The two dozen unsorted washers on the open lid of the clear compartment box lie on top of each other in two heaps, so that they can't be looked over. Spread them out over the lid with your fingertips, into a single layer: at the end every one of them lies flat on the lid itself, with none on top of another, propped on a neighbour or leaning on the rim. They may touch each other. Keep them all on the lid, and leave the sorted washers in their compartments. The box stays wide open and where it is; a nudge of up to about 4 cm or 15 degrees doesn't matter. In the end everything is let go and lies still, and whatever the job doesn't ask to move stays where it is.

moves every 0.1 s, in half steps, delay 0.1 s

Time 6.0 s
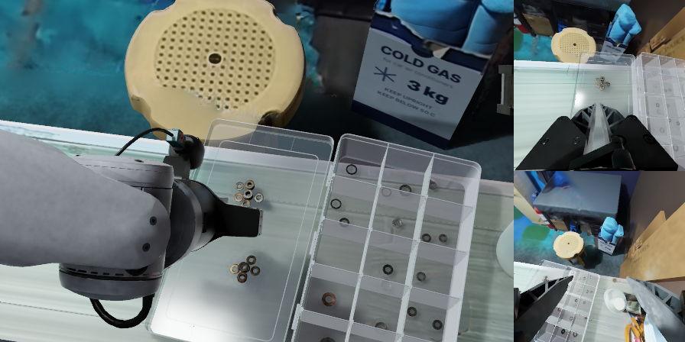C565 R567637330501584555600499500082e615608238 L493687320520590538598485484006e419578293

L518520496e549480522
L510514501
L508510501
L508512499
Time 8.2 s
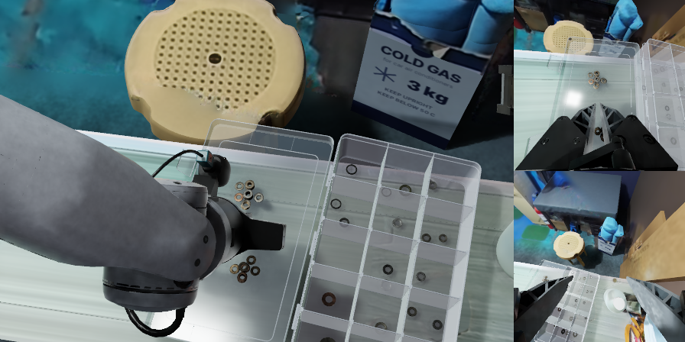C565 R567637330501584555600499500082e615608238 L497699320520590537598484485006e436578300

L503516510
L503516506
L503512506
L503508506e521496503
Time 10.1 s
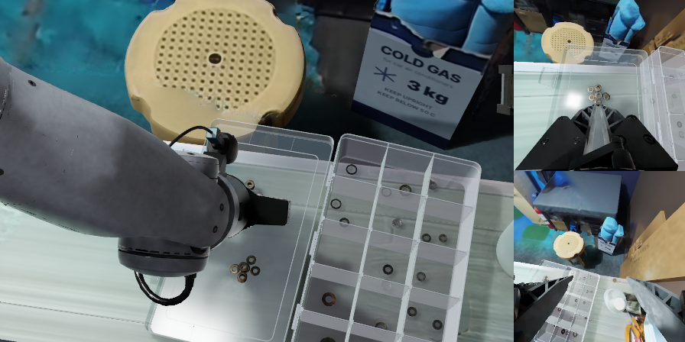C565 R567637330501584555600499500082e615608238 L499702330520590538598485484006e442578301

L505502525
L505502525
L505500525
L505500525
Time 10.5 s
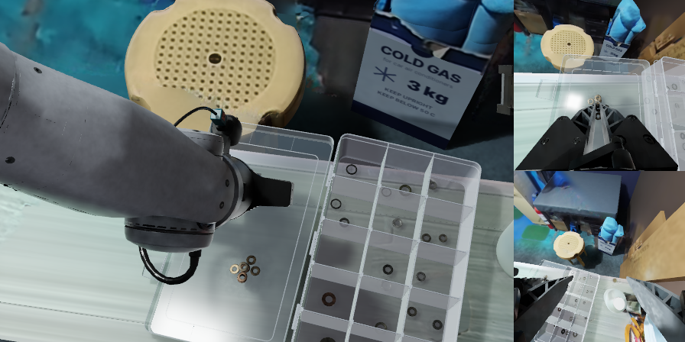C565 R567637330501584555600499500082e615608238 L500702334520590538598485484006e442579301

L505502525
L505502525
L505502525
L505500525
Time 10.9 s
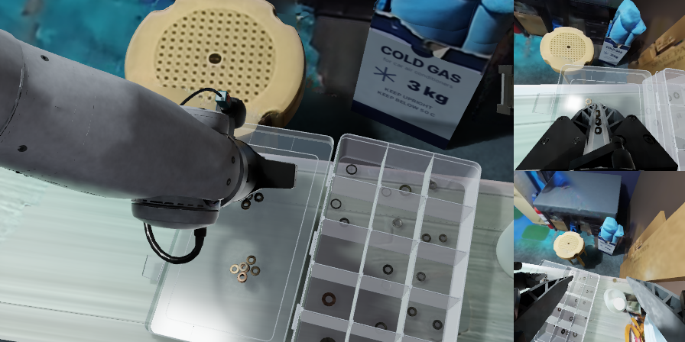C565 R567637330501584555600499500082e615608238 L501702340520590538598485484006e444580302

L505500525
L505502525
L503502526
L503502526
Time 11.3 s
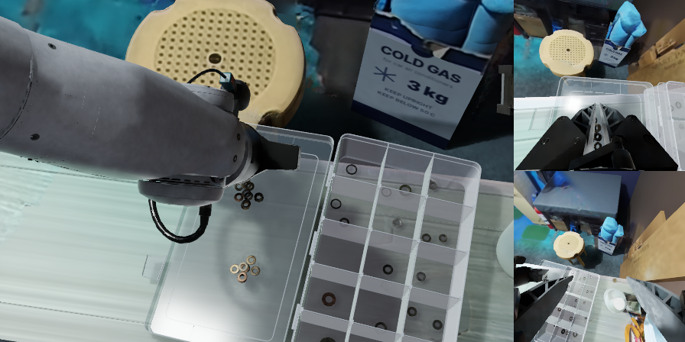C565 R567637330501584555600499500082e615608238 L502702345520590538598485484006e445581302

L506502527
L504496518
L501488508
L495482478
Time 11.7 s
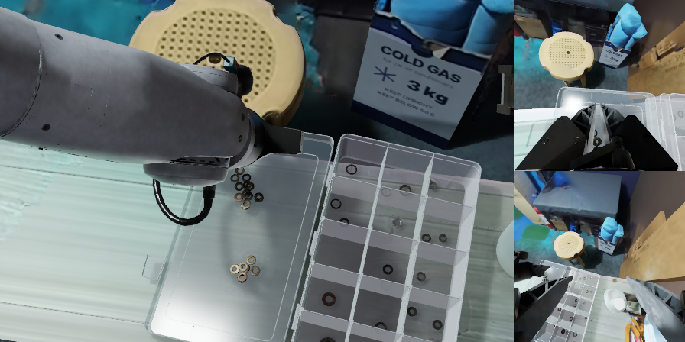C565 R567637330501584555600499500082e615608238 L503702348520590538598485484006e445581302

L490478453
L485484433
L484488429
L489494447
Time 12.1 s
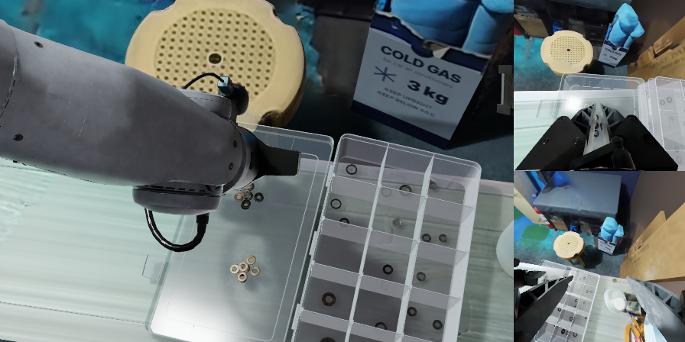C565 R567637330501584555600499500082e615608238 L501698337521590538598484484006e442577301

L489494447
L487494437
L487498435
L487498437
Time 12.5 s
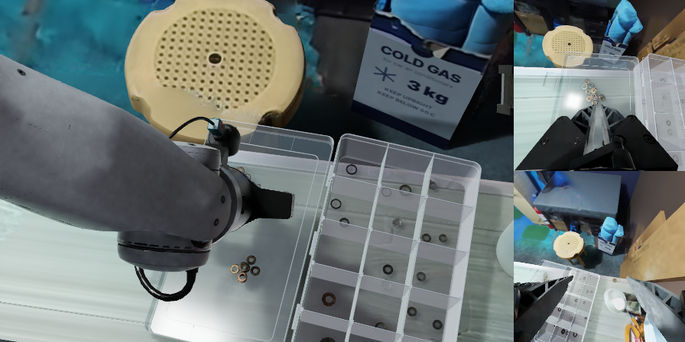C565 R567637330501584555600499500082e615608238 L500697325521590538597484484006e440575300

L487498433
L489500437
L489502435
L489504437
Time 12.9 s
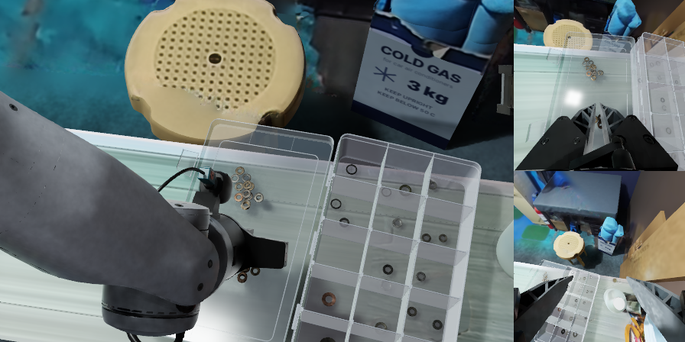C565 R567637330501584555600499500082e615608238 L498697314521590538598484484006e440574300

L490506441
L493510450
L494512458
L495514464
